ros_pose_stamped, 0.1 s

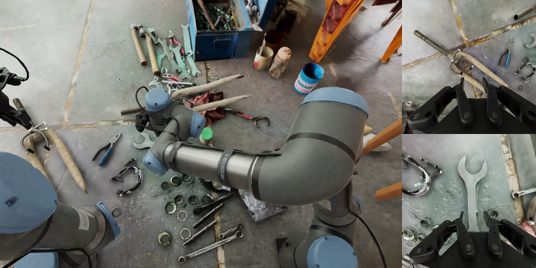R 435 93 9, 0 0 -100, 96 -28 0, 53. L 427 570 181, -1 0 -100, -26 -97 1, 48. Camera 12 -6 880, 47 -4 -88, -2 -100 4
right_pose: {position: {x: 0.4354, y: 0.0934, z: 0.0093}, orientation: {x: -0.801, y: -0.598, z: 0.000, w: 0.001}}
right_gripper: {position: 0.0528}
left_pose: {position: {x: 0.4266, y: 0.5705, z: 0.1806}, orientation: {x: 0.992, y: -0.129, z: -0.004, w: 0.002}}
left_gripper: {position: 0.0483}

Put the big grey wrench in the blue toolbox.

right_pose: {position: {x: 0.4355, y: 0.0925, z: 0.0000}, orientation: {x: -0.802, y: -0.598, z: 0.001, w: 0.001}}
right_gripper: {position: 0.0532}
left_pose: {position: {x: 0.4267, y: 0.5705, z: 0.1807}, orientation: {x: 0.992, y: -0.129, z: -0.004, w: 0.002}}
left_gripper: {position: 0.0482}
